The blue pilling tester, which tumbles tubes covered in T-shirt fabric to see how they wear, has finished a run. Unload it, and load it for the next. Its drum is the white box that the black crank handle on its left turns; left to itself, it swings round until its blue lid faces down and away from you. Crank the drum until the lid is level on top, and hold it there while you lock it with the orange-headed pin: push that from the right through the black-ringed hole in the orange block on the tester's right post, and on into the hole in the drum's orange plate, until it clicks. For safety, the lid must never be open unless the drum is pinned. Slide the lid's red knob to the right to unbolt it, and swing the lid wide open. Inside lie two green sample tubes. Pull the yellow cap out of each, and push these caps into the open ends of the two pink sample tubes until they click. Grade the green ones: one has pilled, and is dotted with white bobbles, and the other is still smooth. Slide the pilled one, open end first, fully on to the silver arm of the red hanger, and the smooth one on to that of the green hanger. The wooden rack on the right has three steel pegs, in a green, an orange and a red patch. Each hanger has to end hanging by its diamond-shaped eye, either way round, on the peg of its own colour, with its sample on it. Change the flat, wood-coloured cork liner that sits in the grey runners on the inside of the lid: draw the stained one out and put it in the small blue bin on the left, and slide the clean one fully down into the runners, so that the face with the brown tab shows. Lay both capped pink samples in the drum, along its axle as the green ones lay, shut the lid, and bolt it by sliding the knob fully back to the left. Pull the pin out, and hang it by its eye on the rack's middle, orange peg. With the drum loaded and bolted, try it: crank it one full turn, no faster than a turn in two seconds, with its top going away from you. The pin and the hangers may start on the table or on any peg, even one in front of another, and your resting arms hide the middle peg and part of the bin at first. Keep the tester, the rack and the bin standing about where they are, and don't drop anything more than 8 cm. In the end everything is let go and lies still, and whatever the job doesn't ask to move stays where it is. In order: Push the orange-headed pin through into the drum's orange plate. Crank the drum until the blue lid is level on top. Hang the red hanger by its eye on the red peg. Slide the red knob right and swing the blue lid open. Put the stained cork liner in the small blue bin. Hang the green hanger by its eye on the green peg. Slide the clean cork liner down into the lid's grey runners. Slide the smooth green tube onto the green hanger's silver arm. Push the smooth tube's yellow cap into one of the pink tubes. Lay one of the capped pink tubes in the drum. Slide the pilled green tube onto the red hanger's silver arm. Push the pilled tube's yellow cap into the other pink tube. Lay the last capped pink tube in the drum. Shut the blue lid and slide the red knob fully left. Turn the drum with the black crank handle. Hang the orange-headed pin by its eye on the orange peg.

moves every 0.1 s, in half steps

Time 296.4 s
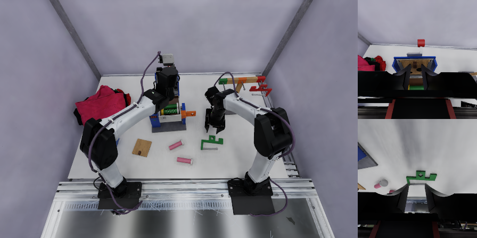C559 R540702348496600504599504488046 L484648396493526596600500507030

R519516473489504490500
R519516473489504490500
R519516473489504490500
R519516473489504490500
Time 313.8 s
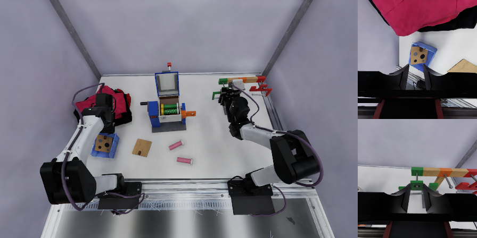C559 R555664391496501600600495504034 L406683338455585529589539525041

R499508517498502499490 L633546445520398414500
R499506511 L632540444511394419500
R502500505 L630536443505390423500
L629536441495386429500
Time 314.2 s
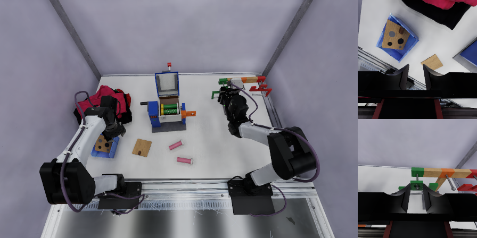C559 R554665393496502600600495504034 L423687334476595521575504566042

L626540437487384432500
R500500500500500500514 L616546430475396444500
R500500500500500500513 L604546427469410453500
R500500500500500500513 L575558438473436468500
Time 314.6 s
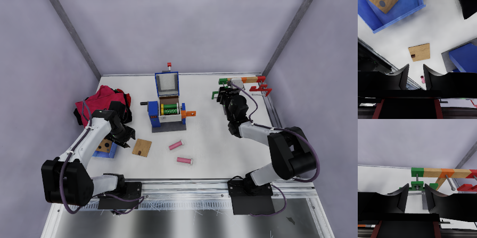C559 R554665393496502600600495504045 L438692328493599509539494592042

L550574448475454477500
R505504476 L526562459480472486500
R508506453498504499500 L515540476487482490500
R507506433498502499500 L513518486495490491500
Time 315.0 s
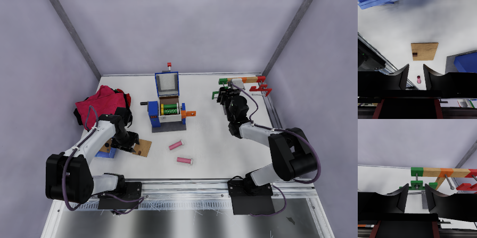C559 R555664391497501600600495503046 L442699325497600502525499597042

R505504417500500500500 L510514483494494493500
R499508436 L508514477492496494500
R497520459495498497500 L507514475492498494500
R498530479491500496500 L506512477491500496500
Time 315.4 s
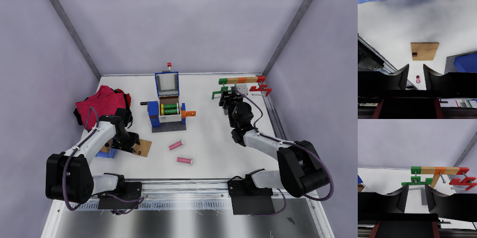C559 R556660384497497600600497503046 L442700324499600501523499597042

R499536484489500495500 L503506484495500497500
R497536483489500495500 L502500492
R497536483489500495500 L501500494
R498532486491500496500
